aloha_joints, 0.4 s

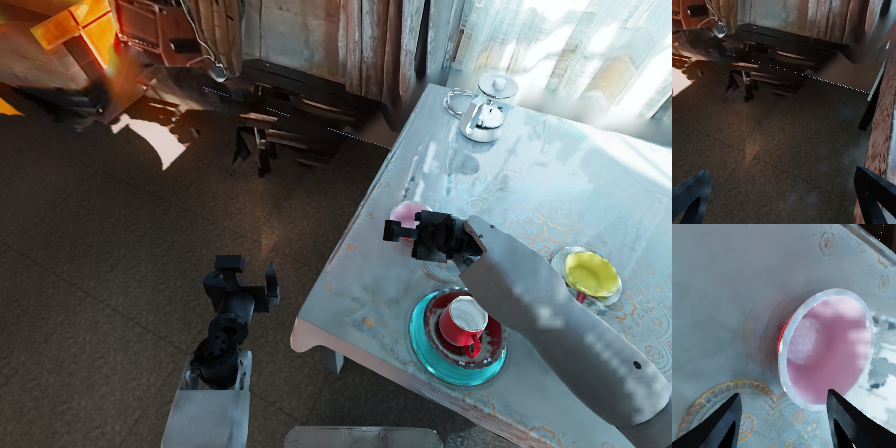R joints -13 -32 36 108 50 -44 61, 546 -114 99, 50 13 -86, 87 -13 48, 51. L joints -31 4 3 -125 5 26 0, 446 253 144, 93 1 -37, 1 -100 0, 89. Torso joints -272. Base. Head 0 57. Camera 154 58 763, 54 3 -84, 1 -100 -2
[-0.540, 0.070, 0.055, -2.177, 0.083, 0.447, -0.003, 0.99, -0.219, -0.559, 0.634, 1.882, 0.870, -0.762, 1.064, 0.57, -0.272, 0.000, 0.000, 0.000, 0.000, 0.998]

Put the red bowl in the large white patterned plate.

[-0.540, 0.070, 0.055, -2.177, 0.083, 0.447, -0.003, 1.00, -0.214, -0.531, 0.609, 1.842, 0.884, -0.734, 1.048, 0.58, -0.272, 0.000, 0.000, 0.001, 0.000, 0.999]
